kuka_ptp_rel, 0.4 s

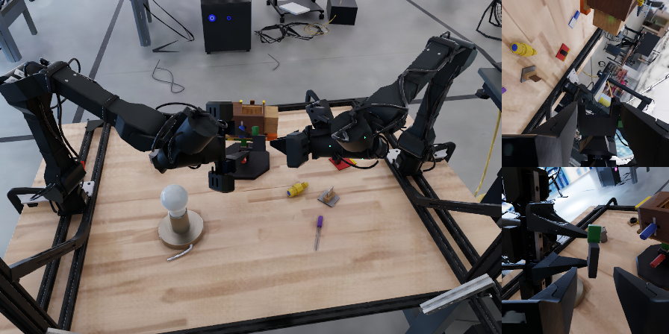R joints 35 94 71 -19 62 63, -98 -50 253, 54 79 -30, 68 -62 -39, 30. L joints -26 94 68 -9 -52 -144, -68 17 234, 49 -79 -37, 52 -7 85, 35. Camera -659 95 726, 72 -11 -69, -15 -99 0

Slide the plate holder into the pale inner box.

R: GRIP(28.7)
L: PTP_REL {A1 0.35, A2 -0.56, A3 -1.51, A4 3.69, A5 -1.05, A6 2.81}
L: GRIP(0.0)
